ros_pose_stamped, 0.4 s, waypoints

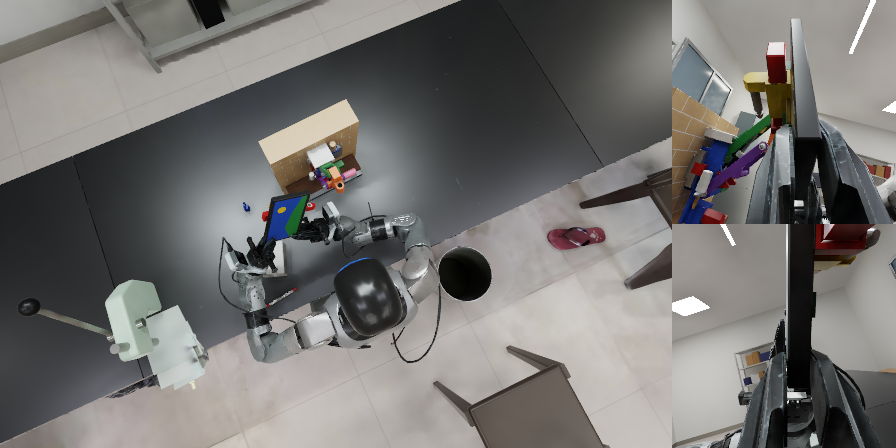R 240 95 223, 13 77 63, 95 8 -29, 12. L 245 146 253, 27 -64 72, -96 -9 28, 12. Camera 17 69 1189, 20 -8 -98, -41 -91 -1
right_pose: {position: {x: 0.2403, y: 0.0948, z: 0.2226}, orientation: {x: -0.375, y: -0.211, z: -0.566, w: 0.703}}
right_gripper: {position: 0.0118}
left_pose: {position: {x: 0.2452, y: 0.1458, z: 0.2529}, orientation: {x: 0.346, y: -0.136, z: 0.650, w: 0.662}}
left_gripper: {position: 0.0118}

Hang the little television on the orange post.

right_pose: {position: {x: 0.2405, y: 0.0963, z: 0.2212}, orientation: {x: -0.380, y: -0.210, z: -0.565, w: 0.701}}
right_gripper: {position: 0.0226}
left_pose: {position: {x: 0.2472, y: 0.1444, z: 0.2496}, orientation: {x: 0.356, y: -0.134, z: 0.646, w: 0.661}}
left_gripper: {position: 0.0000}
